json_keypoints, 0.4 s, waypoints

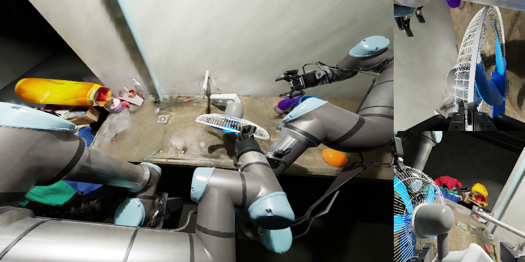R 634 -400 322, -12 97 -22, 90 20 39, 87. L 342 -163 335, 88 -6 -48, -46 20 -87, 11. Camera 91 -16 746, 50 8 -86, 8 -100 -5
{"right": {"points": [648.8, -515.9, 349.1, 586.2, -410.6, 301.6, 682.4, -389.1, 343.0]}, "left": {"points": [236.9, -155.5, 392.6, 335.1, -159.6, 322.1, 349.1, -165.7, 348.7]}}

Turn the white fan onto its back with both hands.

{"right": {"points": [648.0, -512.1, 348.2, 585.0, -407.0, 300.7, 681.8, -385.2, 342.3]}, "left": {"points": [238.3, -136.9, 410.8, 338.2, -145.3, 344.2, 347.8, -146.4, 361.7]}}
